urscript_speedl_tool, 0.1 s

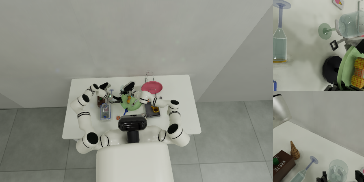R -117 1277 682, -49 65 58, 76 -1 65, 64. L -150 1324 581, 55 84 5, 83 -55 8, 6. Camera 1438, -1 89 46, 100 1 0

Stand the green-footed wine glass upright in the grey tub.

speedl(in_tool([-0.004, 0.011, 0.082, -0.03, -0.03, 0.00]), a=5) # right
rq_move(10) # right
speedl(in_tool([0.000, 0.000, 0.000, 0.00, 0.00, 0.00]), a=5) # left
rq_move(255) # left
